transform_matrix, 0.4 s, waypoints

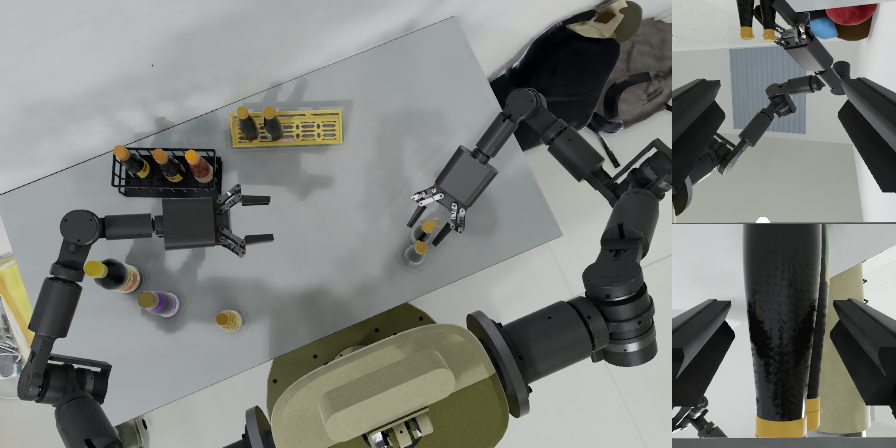R 268 -243 88, -43 74 -52, -86 -50 -1, 55. L 393 58 243, -28 -93 -24, 96 -29 0, 63. Camera 121 34 1503, 17 -7 -98, -39 -92 0
right matrix: 0.269 -0.864 -0.426 0.268 -0.451 -0.503 0.737 -0.243 -0.851 -0.006 -0.525 0.088; gripper: 0.055
left matrix: 0.071 0.957 -0.282 0.393 0.230 -0.291 -0.929 0.058 -0.971 0.001 -0.241 0.243; gripper: 0.063

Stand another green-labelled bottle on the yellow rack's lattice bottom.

right matrix: 0.271 -0.864 -0.424 0.266 -0.447 -0.503 0.740 -0.243 -0.853 -0.011 -0.522 0.087; gripper: 0.000
left matrix: 0.071 0.957 -0.282 0.393 0.230 -0.291 -0.929 0.058 -0.970 0.001 -0.241 0.243
